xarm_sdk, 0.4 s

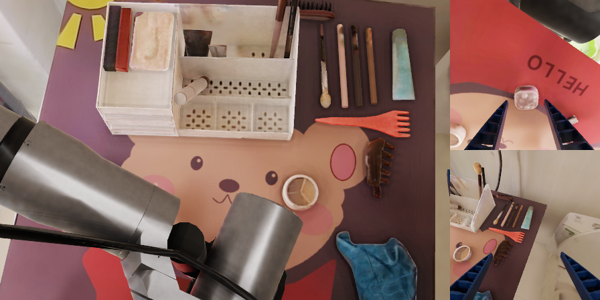R 339 -320 170, 78 20 -59, 27 -96 4, 101. L 211 -13 33, 0 0 -100, -42 91 0, 53. Camera 159 -6 802, 30 0 -95, 0 -100 0
right.set_servo_cartesian([339.1, -319.7, 170.1, 176.5, -53.7, 18.3])
right.set_gripper_position(850)
left.set_servo_cartesian([210.8, -13.3, 32.7, 180.0, -0.2, -154.9])
left.set_gripper_position(442)

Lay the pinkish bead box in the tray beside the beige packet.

left.set_servo_cartesian([209.9, -12.5, 17.5, 179.8, -0.2, -154.9])
left.set_gripper_position(417)
